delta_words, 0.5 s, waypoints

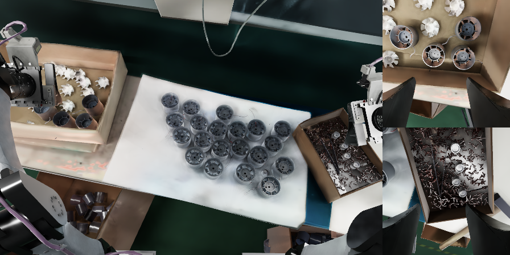R 423 635 257, -6 94 33, 99 0 17, 60. L -382 621 362, 1 82 57, 100 0 -1, 66. Camera 814, 0 91 41, 100 0 0

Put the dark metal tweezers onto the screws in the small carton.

done
